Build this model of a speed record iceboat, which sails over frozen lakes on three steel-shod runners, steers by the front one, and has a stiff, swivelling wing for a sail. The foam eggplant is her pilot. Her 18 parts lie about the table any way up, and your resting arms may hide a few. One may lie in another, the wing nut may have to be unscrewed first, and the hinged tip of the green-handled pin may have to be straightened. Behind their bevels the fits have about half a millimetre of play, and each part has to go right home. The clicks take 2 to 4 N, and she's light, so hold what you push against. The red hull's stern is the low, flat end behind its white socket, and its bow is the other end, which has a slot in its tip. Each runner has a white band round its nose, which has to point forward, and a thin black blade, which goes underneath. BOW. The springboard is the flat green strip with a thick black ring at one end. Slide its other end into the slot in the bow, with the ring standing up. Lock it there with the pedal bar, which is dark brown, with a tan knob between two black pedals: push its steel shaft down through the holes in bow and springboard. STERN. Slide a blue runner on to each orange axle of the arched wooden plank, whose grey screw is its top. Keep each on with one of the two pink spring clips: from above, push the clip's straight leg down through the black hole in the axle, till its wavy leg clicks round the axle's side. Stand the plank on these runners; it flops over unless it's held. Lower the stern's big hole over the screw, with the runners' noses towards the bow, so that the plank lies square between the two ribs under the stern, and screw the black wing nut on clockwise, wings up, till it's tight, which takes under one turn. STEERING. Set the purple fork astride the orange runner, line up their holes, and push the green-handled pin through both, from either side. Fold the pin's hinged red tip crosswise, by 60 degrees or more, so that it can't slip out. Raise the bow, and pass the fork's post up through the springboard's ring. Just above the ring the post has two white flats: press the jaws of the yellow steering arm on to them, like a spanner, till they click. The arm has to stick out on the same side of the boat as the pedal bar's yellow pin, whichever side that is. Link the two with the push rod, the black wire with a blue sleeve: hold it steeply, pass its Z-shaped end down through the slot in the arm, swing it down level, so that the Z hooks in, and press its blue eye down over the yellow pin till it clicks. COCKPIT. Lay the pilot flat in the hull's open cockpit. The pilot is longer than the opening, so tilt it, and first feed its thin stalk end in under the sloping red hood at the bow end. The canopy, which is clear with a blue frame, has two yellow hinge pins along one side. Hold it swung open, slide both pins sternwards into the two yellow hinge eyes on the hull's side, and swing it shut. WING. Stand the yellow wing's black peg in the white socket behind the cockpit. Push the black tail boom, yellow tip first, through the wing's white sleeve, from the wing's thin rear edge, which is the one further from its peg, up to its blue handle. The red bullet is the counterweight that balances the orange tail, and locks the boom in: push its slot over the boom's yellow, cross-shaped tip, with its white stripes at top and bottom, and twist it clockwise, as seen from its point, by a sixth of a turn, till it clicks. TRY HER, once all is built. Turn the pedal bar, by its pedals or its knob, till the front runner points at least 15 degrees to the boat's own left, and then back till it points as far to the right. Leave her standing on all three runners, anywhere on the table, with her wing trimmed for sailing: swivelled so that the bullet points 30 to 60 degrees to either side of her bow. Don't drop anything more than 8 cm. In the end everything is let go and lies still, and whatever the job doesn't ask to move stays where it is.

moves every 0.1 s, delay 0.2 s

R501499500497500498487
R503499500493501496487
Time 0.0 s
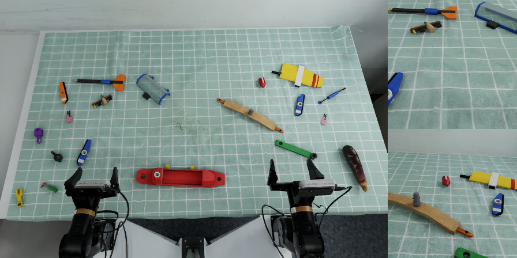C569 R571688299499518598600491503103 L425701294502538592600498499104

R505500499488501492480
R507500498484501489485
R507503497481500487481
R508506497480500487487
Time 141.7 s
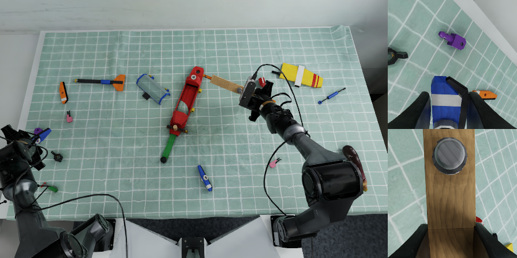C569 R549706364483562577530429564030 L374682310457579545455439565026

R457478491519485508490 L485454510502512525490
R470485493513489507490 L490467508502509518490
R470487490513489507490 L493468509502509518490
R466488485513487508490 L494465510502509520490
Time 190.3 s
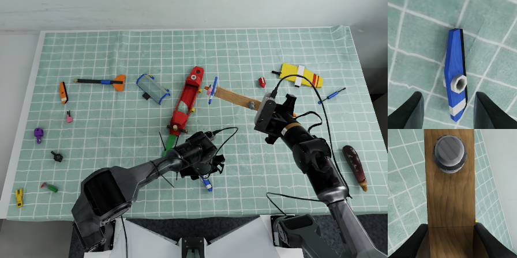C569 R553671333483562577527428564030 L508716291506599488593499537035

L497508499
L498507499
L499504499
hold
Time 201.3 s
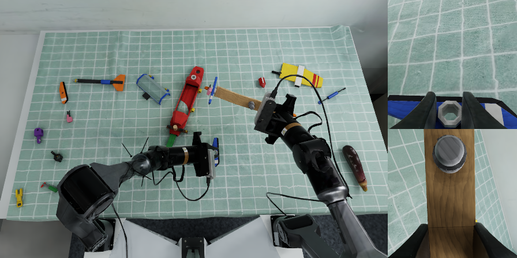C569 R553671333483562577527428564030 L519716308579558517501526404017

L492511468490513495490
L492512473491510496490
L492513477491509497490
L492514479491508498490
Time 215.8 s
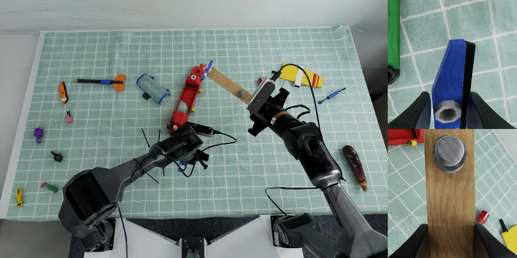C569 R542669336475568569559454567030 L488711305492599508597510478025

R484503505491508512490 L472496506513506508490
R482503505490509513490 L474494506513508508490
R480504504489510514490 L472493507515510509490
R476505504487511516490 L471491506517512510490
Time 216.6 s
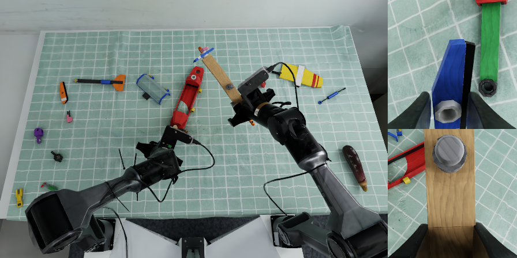C569 R530672338469574560580487558030 L468704309477588541588537470025

R473509502485513514490 L495491502515519508490
R473510501485514514490 L500492500514520508490
R473511500485514513490 L503492499514521508490
R473512499484514512490 L507492497513521507490
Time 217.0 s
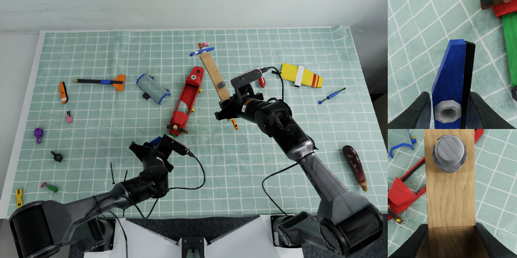C569 R522674339466578553589508545030 L464699310479576561576552462025

R473513499484514512490 L510493496513522507490
R473513498484514511490 L515494494512522506490
R472514497484515511490 L517494492512523506490
R472515496484515510490 L520495489511523506490
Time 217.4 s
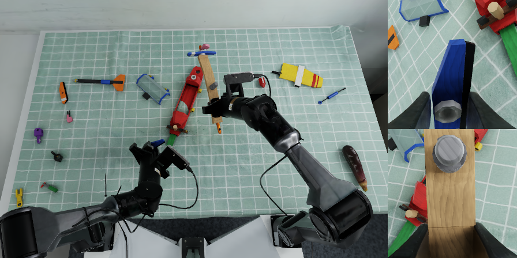C569 R513678339464581545593527526030 L466695310489565575562564454025

R473516495484515509490 L522495487510523506490
R473517494484515508490 L524497487509522505490
R473518493484515508490 L524498487509521505490
R473520492483516507490 L520502495506515503490
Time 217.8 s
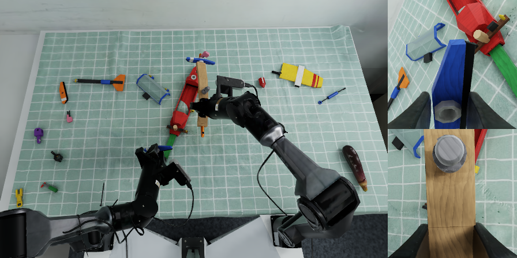C569 R503684337462585537591540501030 L473692307508553584544574449025

R474520492484515506490 L514504503503509502490
R482514494488510504490 L508506504501505502490
R485513494490509503490 L504508502500503502490
R486512494492507502490 L502508500500502503490
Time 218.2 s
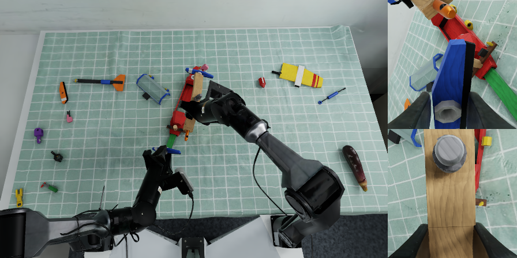C569 R495690335462588529587545479030 L478691306518548586537577449025

R487512495492507502490 L501509500499501503490
R488511495493506502490 L500509499499501503490
R491509496494504501490 L500509499499501503490
R493507496495503501490 L500507499
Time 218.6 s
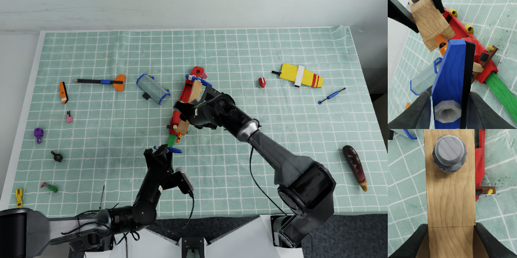C569 R492693333462589526583545467030 L479691307519548586536578449025

R493507496495503500490 L500505499
R493508496495503500490 L500502500
R493509496495503500490
R494508496496503500490
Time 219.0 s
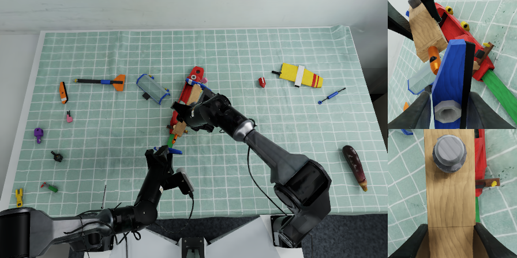C569 R490695333462589524581545462030 L479693307518549585535578448025

R496505497497501500490
R497503498
R498502499
R498502499
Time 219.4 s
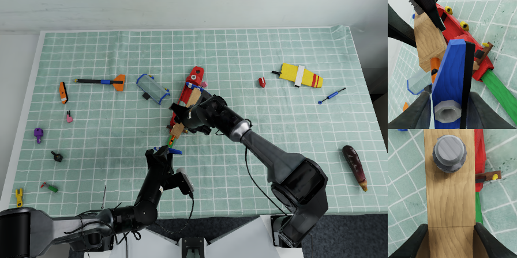C569 R489696332462590523579544458030 L479693306518549585534578448025

R499502499
R499502500
R499502499
hold
hold
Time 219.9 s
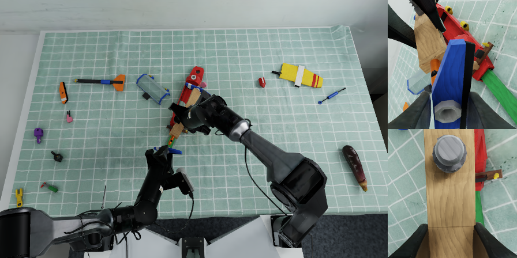C569 R488697332462590522579544457030 L479693307518549585534578448025

hold
hold
hold
L501498502498498500490
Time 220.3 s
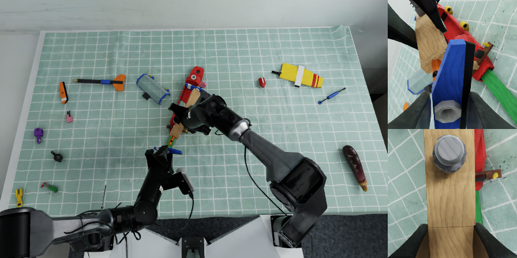C569 R488697331462590522580543458030 L479693307518549585534578448025

L502496505496496499490
L503496504496497499490
L503498502497498498490
L502499500
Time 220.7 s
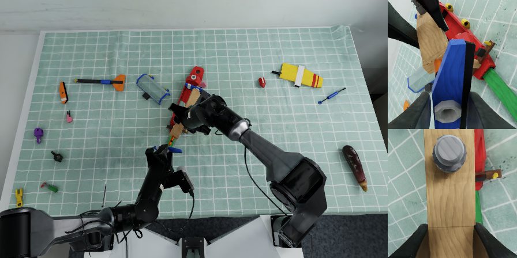C569 R488697331462590522580543458030 L478692308516550585535577447025

L502499500
L502498500
L502498500
L502499500
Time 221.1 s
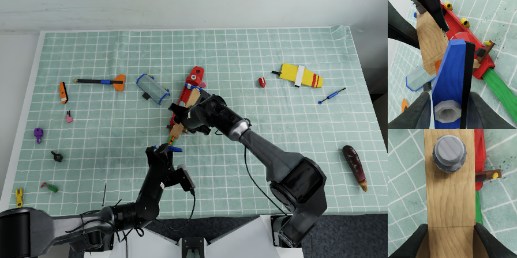C569 R488697331462590522580543458030 L479692308516552584536576446025

hold
hold
hold
hold
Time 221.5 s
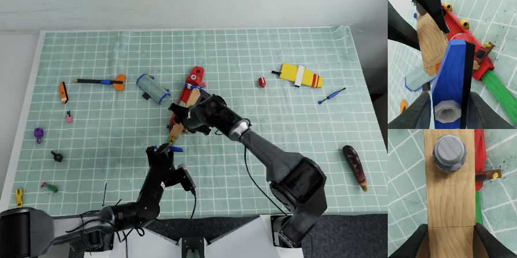C569 R488697331462590522580543458030 L479692308516552584537576446025

L500500501500499500508
L501500503
L501501505
L502501506
L503501507
L504501507
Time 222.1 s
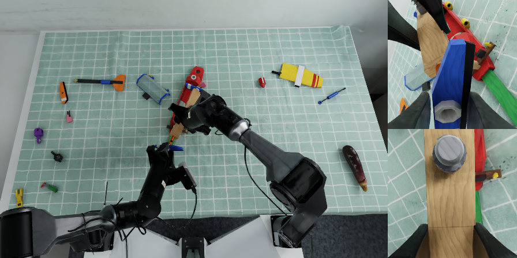C569 R488697331462590522580543458030 L479693309515553584537576446026

L503500505
L502499503
hold
hold
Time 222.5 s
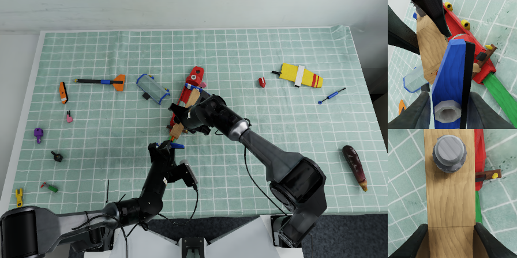C569 R488697331463590522580543458030 L480693311515553584537575446026

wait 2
L502500503
L503501506
L504502509
L504502510
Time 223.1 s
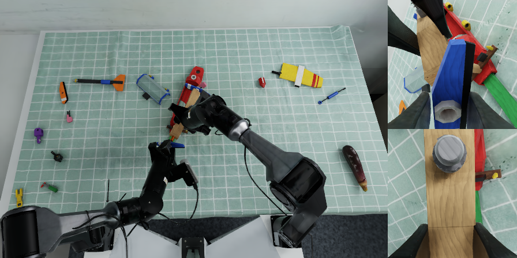C569 R488697331463590522580543458030 L480693311515552584537576446026

L503501507
L503501506
L503501506
L503501507
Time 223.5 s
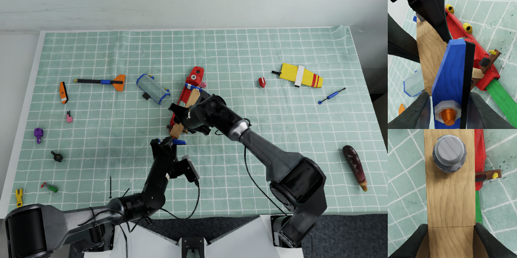C569 R488697331463590522580543458030 L481694314515552584537576446026

L503501507
L503501507
L502501505
L501500503
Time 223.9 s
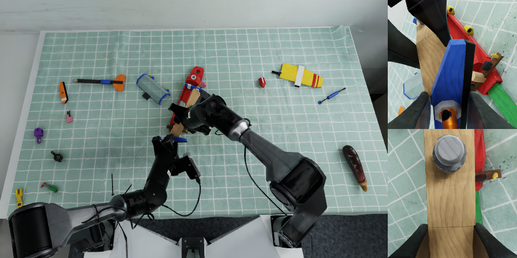C569 R488697331463590522580543458030 L482694316515552584537576446026

L501500502
hold
hold
hold
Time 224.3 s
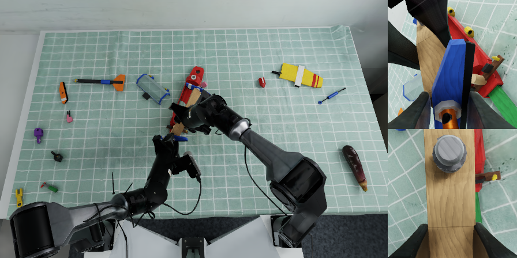C569 R489697332463590522580543458030 L483695317515552584537575446026

L499500500
L498500499
L499500499500500500517
L499500499500500500517
L499500498500500500509
L499500499
R503500503
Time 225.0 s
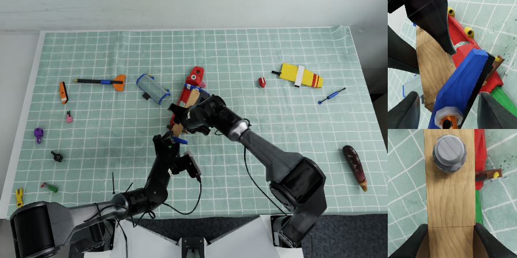C569 R488697331462590521580543458030 L483695317516552584537575446042

R503500503
R503500503
R503500503
R502500503
R502500502
hold
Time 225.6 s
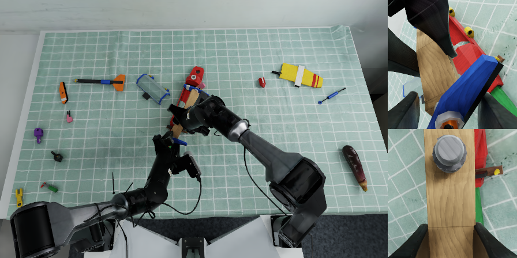C569 R487697331462590521580543458030 L483695317516552584537575446042

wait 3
L498497495
L497495490
L492487482499499500500
L488480476498497500500
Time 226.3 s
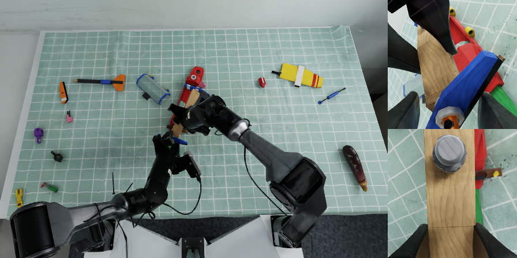C569 R488697331462590521580543458030 L482694316515552584538576446042

L475476486494492497500
L465474498491488494500
L463478511491486491495
L464484519492485489495
